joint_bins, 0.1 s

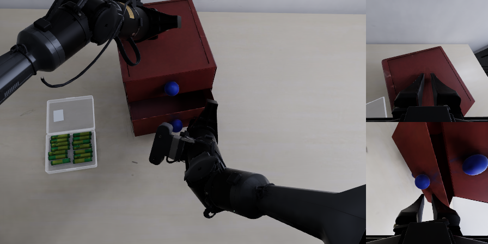R joints 54 102 -45 -86 36 49, 322 -72 109, 76 4 -65, 64 -20 74, 16. L joints -29 114 -97 -2 34 -25, 481 29 231, 62 -34 -71, -17 -94 31, 16. Camera 14 -19 722, 46 -3 -89, 3 -100 5

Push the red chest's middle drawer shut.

125 132 122 129 126 124 40 128 128 128 128 128 128 41
